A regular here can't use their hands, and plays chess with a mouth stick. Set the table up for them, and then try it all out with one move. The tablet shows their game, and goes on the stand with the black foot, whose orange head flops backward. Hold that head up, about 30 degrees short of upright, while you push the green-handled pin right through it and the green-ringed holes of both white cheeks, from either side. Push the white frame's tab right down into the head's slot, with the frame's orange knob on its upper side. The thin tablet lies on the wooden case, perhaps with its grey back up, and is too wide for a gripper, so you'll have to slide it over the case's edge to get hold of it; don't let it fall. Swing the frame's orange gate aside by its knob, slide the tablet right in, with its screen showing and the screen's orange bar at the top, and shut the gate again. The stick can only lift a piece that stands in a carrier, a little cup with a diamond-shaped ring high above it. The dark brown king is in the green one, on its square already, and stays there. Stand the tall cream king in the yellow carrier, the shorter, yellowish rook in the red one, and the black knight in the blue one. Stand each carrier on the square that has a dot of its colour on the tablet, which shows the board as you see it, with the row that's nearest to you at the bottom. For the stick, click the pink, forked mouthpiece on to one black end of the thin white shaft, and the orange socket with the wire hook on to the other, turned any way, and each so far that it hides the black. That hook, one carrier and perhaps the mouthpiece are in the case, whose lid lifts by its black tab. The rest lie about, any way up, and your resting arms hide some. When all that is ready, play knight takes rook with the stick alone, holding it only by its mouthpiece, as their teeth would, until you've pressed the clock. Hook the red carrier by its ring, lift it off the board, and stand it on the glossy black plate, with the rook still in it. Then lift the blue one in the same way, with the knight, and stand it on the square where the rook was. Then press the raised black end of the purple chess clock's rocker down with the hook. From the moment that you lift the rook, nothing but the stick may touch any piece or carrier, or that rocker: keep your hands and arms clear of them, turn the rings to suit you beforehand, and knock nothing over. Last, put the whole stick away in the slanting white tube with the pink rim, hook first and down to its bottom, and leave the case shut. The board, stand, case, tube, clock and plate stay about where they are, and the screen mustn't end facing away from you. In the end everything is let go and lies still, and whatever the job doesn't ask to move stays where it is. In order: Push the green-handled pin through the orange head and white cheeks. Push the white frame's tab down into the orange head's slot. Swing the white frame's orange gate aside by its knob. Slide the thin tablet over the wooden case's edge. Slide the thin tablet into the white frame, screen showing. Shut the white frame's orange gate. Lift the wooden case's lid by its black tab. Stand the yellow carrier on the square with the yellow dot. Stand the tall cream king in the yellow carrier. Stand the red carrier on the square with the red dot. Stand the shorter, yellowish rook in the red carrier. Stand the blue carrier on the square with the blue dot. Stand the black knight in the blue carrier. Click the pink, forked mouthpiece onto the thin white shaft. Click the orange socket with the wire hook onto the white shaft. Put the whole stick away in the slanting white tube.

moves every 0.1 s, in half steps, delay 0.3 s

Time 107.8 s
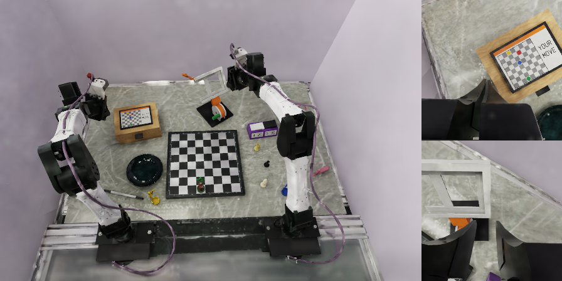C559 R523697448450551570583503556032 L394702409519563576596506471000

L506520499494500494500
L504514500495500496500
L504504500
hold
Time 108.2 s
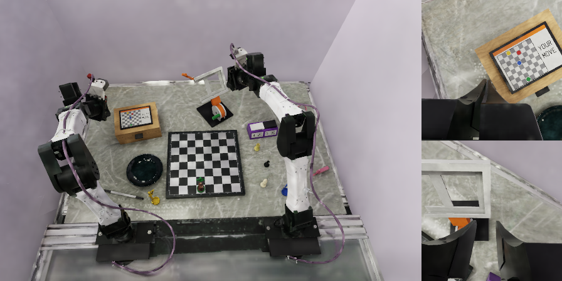C559 R523697448450551570583503556032 L394703409519563575596504472000

hold
hold
L512518500
L517534502500502500500
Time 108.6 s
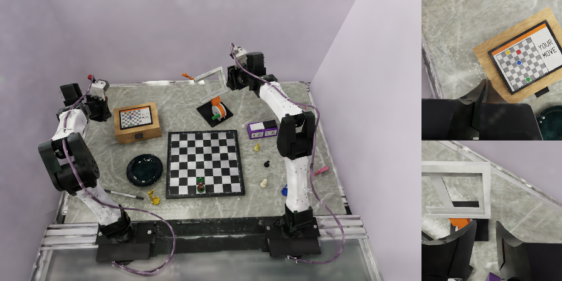C559 R522696448450550571583502556032 L395705409520564574596503472000

L522546502
L519544505
L517530511
L508520514505502504500
L502518512505500504500
L499520510505500504500
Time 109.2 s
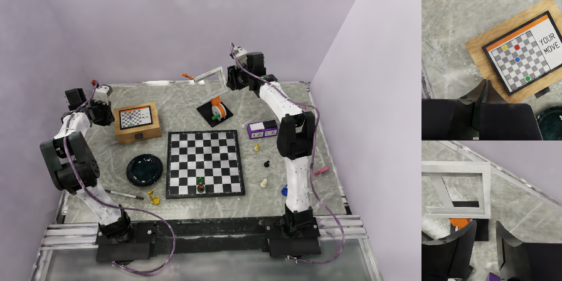C559 R522696448450550571583502556032 L397711408522565573596500471000

L499522507
L500522504
L499520507
L498514505
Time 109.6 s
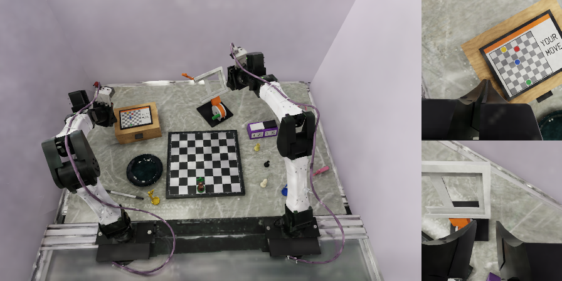C559 R522696448450551571583502556032 L398714409522564573596500471000

L499508507
L500508504
L501508502
L501508502
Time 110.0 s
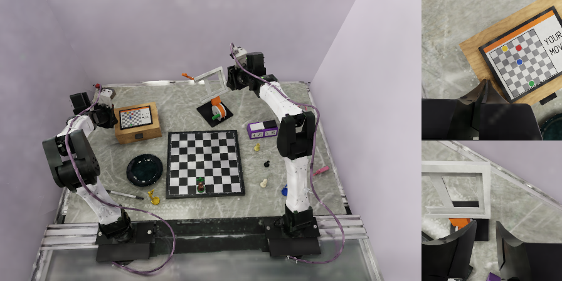C559 R522696448450551571583502556032 L398716409522564574596501471000

L501508502
L502508499
L502508499
L501508497
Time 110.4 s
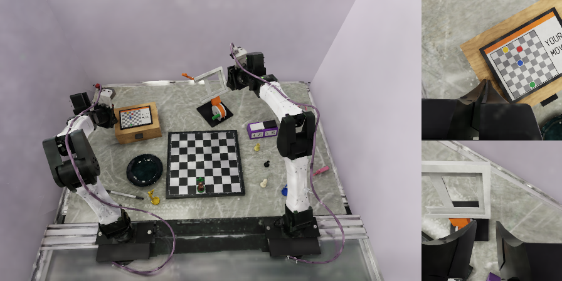C559 R522696448450551571583502556032 L397716410522563575596502471000

L501508497
L500508496
L500508496
L500508496
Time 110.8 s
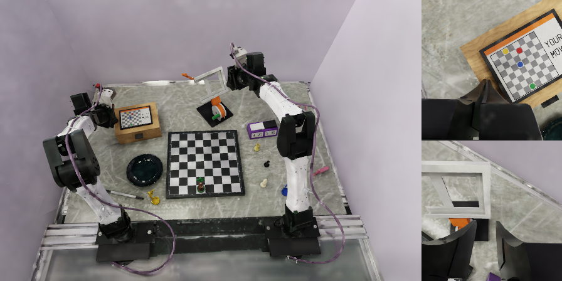C559 R522696448450551571583502556032 L398716410522562575596502471000

L515506498
L528504501
L544504505
L557504505
L559504504495498496500
L557504500494498494500
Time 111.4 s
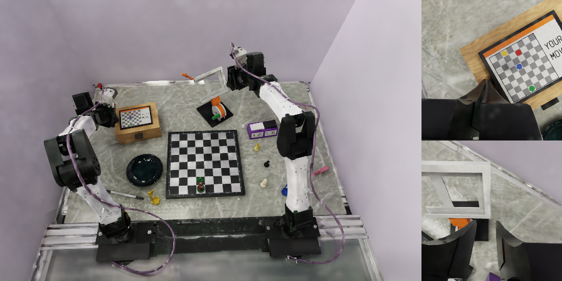C559 R522696448450551571583502556032 L399716411520562576595505471000

L554504498493498492500
L537504493495498491500
L535504492495498491500
L529504491495500491500
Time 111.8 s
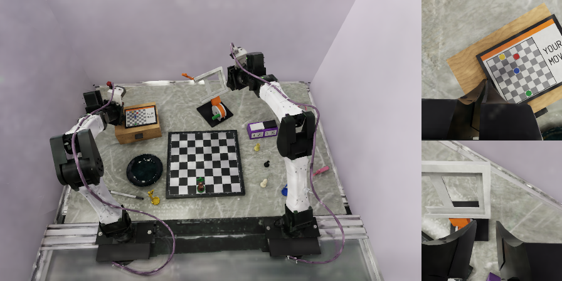C559 R522696448450551571583502556032 L406716414519562576595507471000

L534504490493500492500
L536504491493502492500
L539504492493502492500
L536504491495502491500
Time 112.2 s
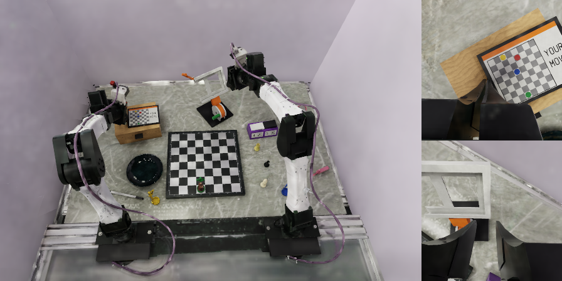C559 R522696448450551571583502556032 L409716415518562576596507472000

L529504491495502491500
L522504490495500491500
L519504489493502492500
L518504488493502492500
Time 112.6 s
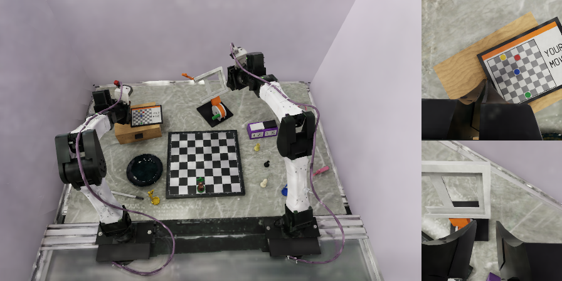C559 R522696448450551571583502556032 L412716415518562576596507472000

L518504488493502492500
L518504488493502492500
L518504488493502492500
L517504489494502494500
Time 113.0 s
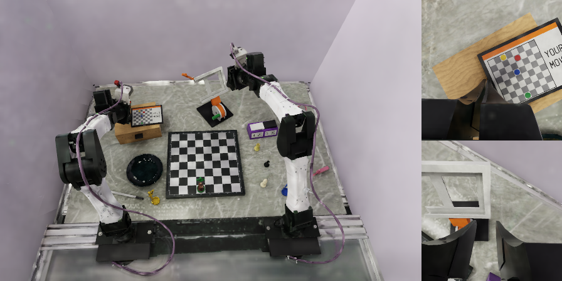C559 R522696448450551571583502556032 L412716415518562576596507472000

L515504490494504494500
L512504489495504496500
L510504490495504496500
L509504491495504496500
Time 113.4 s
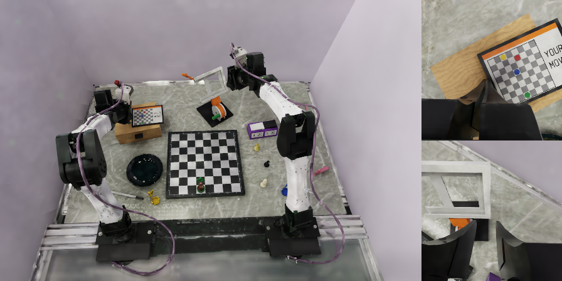C559 R522696448450551571583502556032 L413716415518562576596505473000

L509504491495502496500
L507502492
L506502494
L503502494
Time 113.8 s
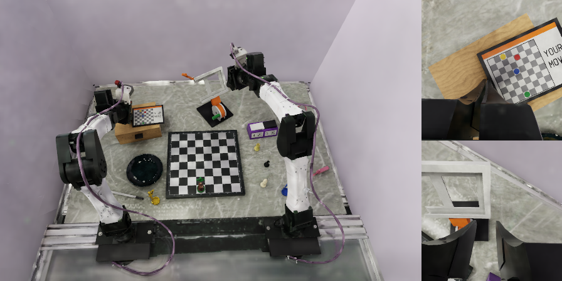C559 R522696448450551571583502556032 L413716415519562576596505472000

L502502495
L503502496
L501502497
hold
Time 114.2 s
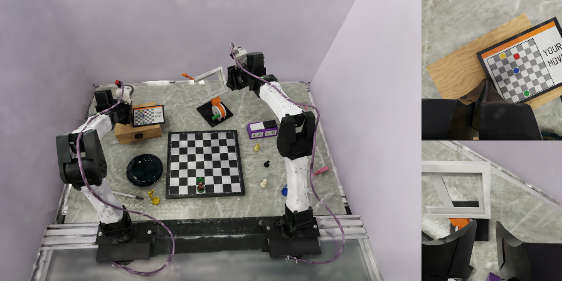C559 R522696448450551571583502556032 L414716415519563575596504472000

hold
hold
hold
R479496491508488493500 L492482498
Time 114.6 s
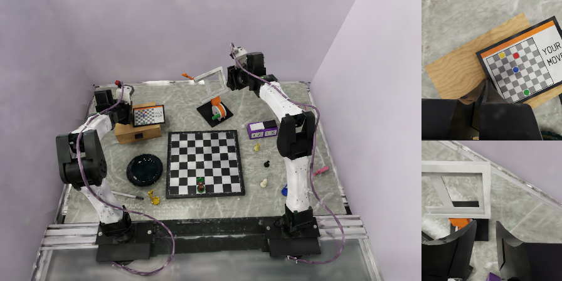C559 R522696448450551571583502556032 L414716414520563575596503472000

R460492481516476487500 L484462495
R447490475523468480500 L479442496
R434486468530462476500 L473424501
R427484463534458474500 L470424512510496506500
R430470464538458474500 L467424527520496507500
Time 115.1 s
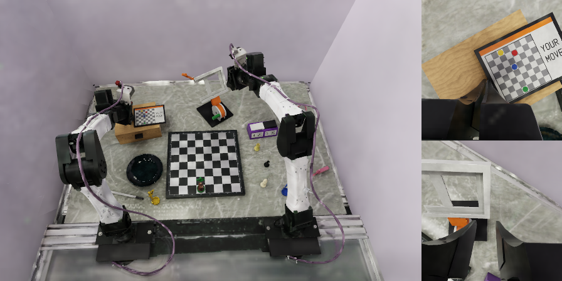C559 R522696448450551570581499559032 L416716412522565572596500470000

R436452467543458478500 L464424538526494511500
R440442469546458479500 L460422547532494512500
R441436469548458480500 L459422550533494514500
R439434468549458482500 L460422552533494514500
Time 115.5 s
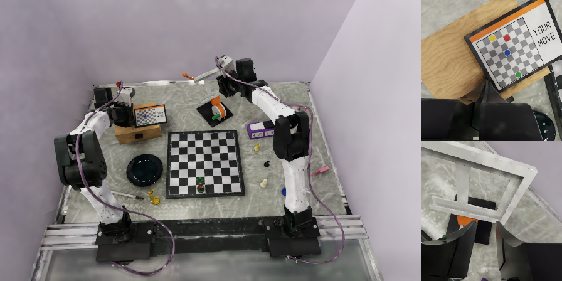C559 R512702443444552565568484572032 L417717407526572564595493469000

R435438465549458482500 L462426551532494512500
R434442463549458482500 L468438545529496511500
R434446463550458484505 L476462534522496511500
R437448464550458484505 L484484525514498508500
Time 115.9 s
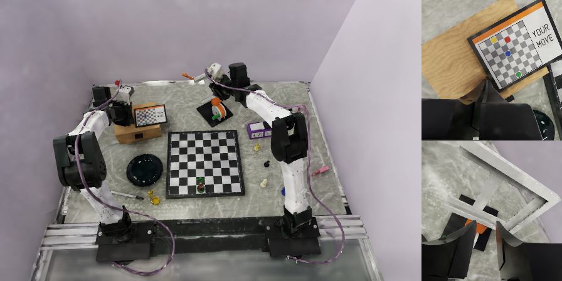C559 R505702440438549561551466579032 L416713408525570566595494470000

R438448463553460484506 L491496517508498507500
R439446465553460484500 L495500512
R438446463554460486500 L498504505
R436444462552460487500 L501508502
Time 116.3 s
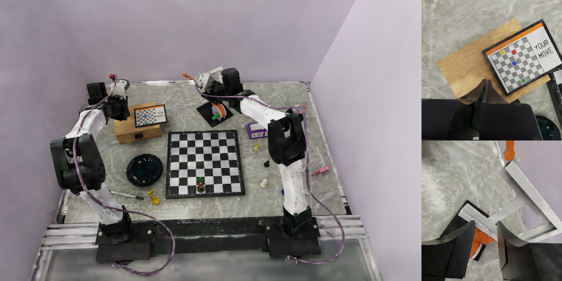C559 R496703436432547557532449580037 L413707412522564573596501471000

R436448462553460489500 L503510498
R435452461553460489500 L504510495
R436458460553462489500 L504510495
R436464460553462489500 L504510495
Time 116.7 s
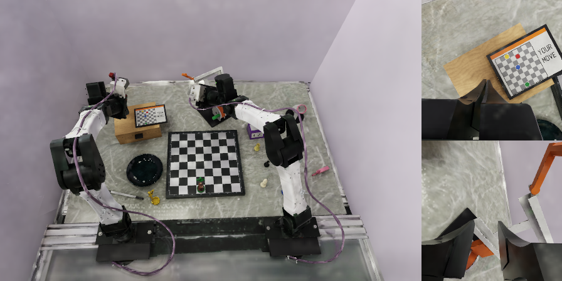C559 R488704432427543552513433573039 L412706414520563575596504472000

R436474460553462489500 L504510495
R436484460551462490500 L504510495
R437498462551464490500 L504510495
R436516460549464489500 L503510496
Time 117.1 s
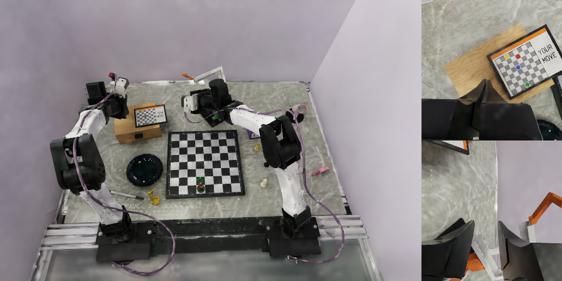C559 R481703428422539549498421561039 L412706414520562575596504472000

R436536460548464487500 L503510496
R436550458547464485500 L503510496
R440556458545466486500 L503510496
R446550461542470488500 L500510496
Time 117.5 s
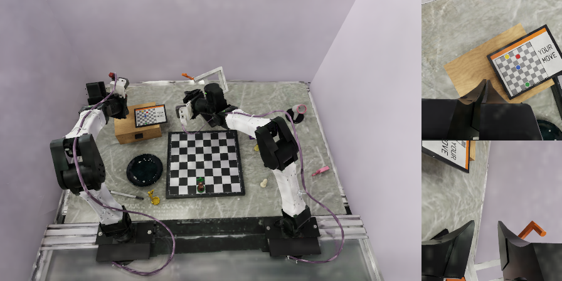C559 R471700424416532543484408537039 L412706414520562575596504472000

R455540463536474491500 L500508496
R462534469531478494500 L503506496
R470528471526480497500 L503506496
R474526473521482497500 L503504496
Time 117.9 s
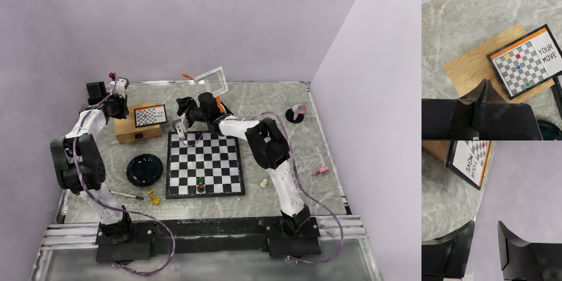C559 R463709421412531537473405516039 L412706414520563575596504472000

R479524475517486497500 L501504497
R479522475515486498500 L501504497
R478520473513488499500
R478522473512488500500
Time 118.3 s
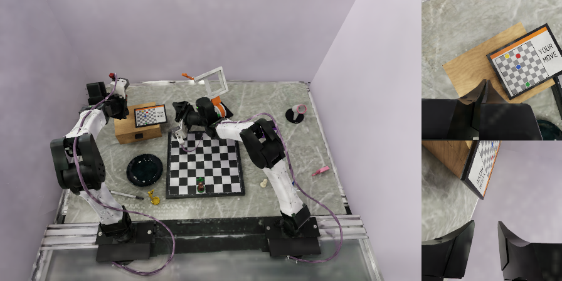C559 R460712419411529534470405503039 L412706414520563575596503472000

R479524475511488499500
R482518476509490500500
R487512480506492499500
R489504481504492500500
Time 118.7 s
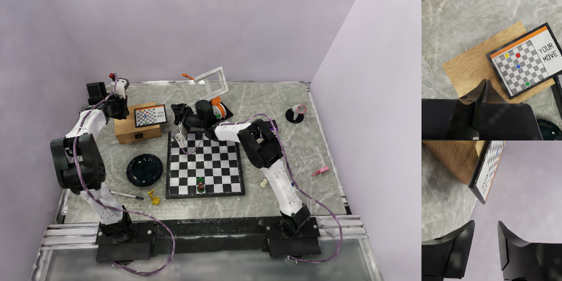C559 R458715418410528533469405497039 L412707414520563575596503472000

R489502481503494501500
R489502481503494501500
R490502483501494502500
R493504483
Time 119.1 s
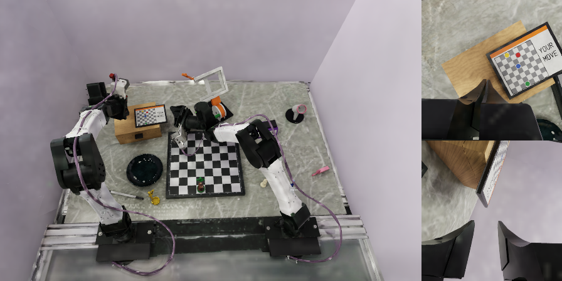C559 R457717418409528532469405495039 L412707413520564575596503472000

R497506486
R501508493
R503506496
hold
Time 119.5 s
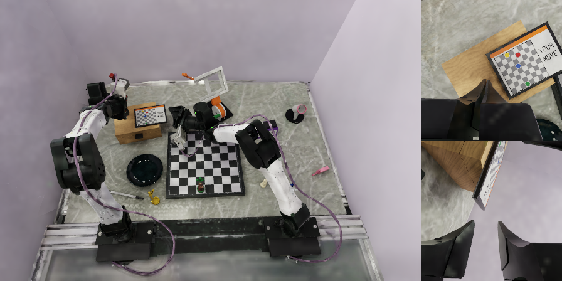C559 R456716416409527530470405493039 L412707413520564575596503472000

hold
hold
hold
hold
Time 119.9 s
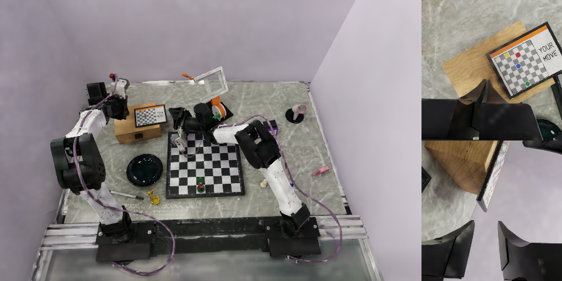C559 R456717415408527529469405493039 L412707413520564575596503472000

R476508497
R450520493499502498500
R437522498
R436518508
R450512521497506499500
R463506532497508499500
R479502532497510499500
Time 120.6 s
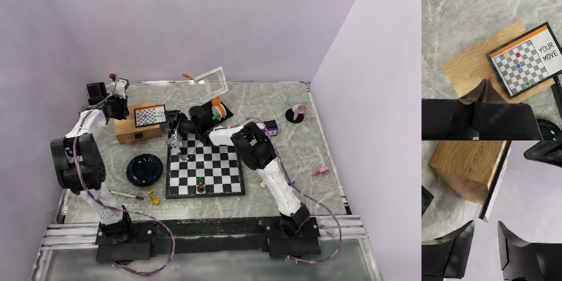C559 R449720413408528527469405492039 L412707413520564575596503472000

R489504522495508498500
R496506514495508498500
R497502511495506498500
R497500511496506500500
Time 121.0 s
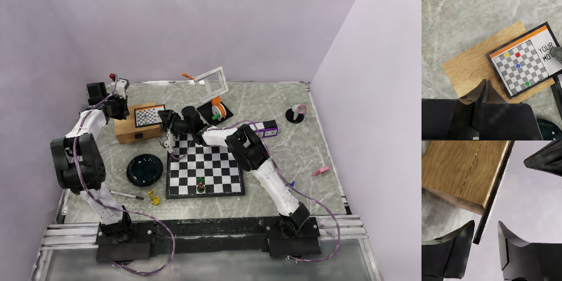C559 R444721415408527528470405490039 L412707413520564574596503471000

R497500511496506500500
R497500511496504500462
R499502507496504500462
R499502503497502499474
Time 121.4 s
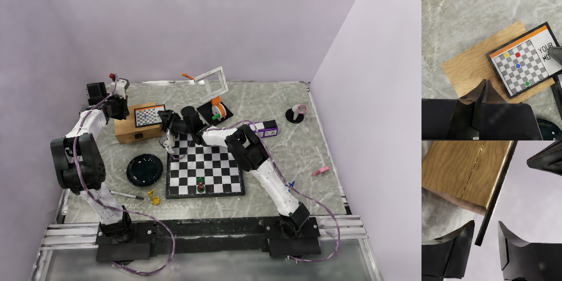C559 R443721415408527529469405491039 L412707413520564574596503471000

R505522497494500494489
R508536493492500490491
R509536495492500490492
R509534495492500490492
